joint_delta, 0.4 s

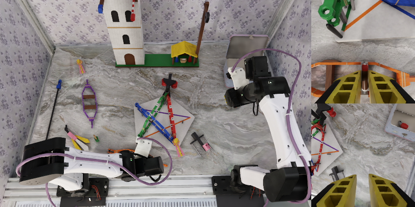R joints 2 71 73 -68 -6 -13, 275 -277 216, 40 12 -91, 29 -96 0, 18. L joints -84 84 36 -29 -28 -64, 109 65 23, 49 -14 -86, -26 -97 1, 9. Camera -152 2 953, 49 1 -87, -1 -100 -2

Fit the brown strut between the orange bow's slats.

L501504505498494499491
